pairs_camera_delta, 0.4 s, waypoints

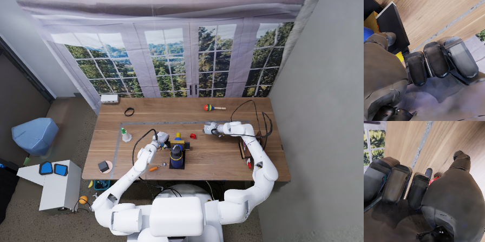R 208 69 1499, 23 -1 97, 93 30 -21, 54, tips -52 -136 228, -47 -202 228, -17 -149 123, 4 -150 118, 19 -160 112. L -102 156 1452, 6 42 91, -4 -91 42, 6, tips -62 152 218, -64 168 221, -35 144 125, -13 145 122, 3 153 113. Camera 1442, -2 -53 -85

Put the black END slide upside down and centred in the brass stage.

R: position x=+0 y=+0 z=+0 grip=+2 thumb thumb_x=+0 thumb_y=-1 thumb_z=+0 index index_x=+0 index_y=+0 index_z=+0 little little_x=+0 little_y=+0 little_z=+0 | L: position x=+0 y=-1 z=+0 rotation rx=+0.0 ry=-0.3 rz=-0.4 grip=+24 thumb thumb_x=-6 thumb_y=-11 thumb_z=+5 index index_x=-3 index_y=+8 index_z=+3 middle middle_x=+0 middle_y=+0 middle_z=+0
